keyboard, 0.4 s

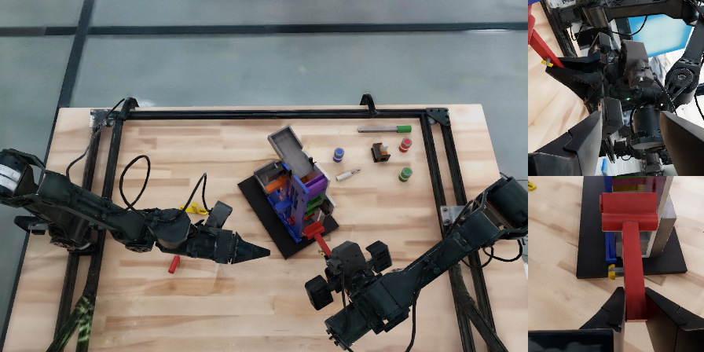R 135 922 239, -38 67 64, 87 3 49, 12. L -10 818 223, 99 10 -12, 6 -96 -27, 39. Camera 1041, -1 90 43, 100 1 0

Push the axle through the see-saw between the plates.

R> d6 f8 w5 i1 e1 l2 x12 L> d1 f20 s12 k1 e1 j6 x1
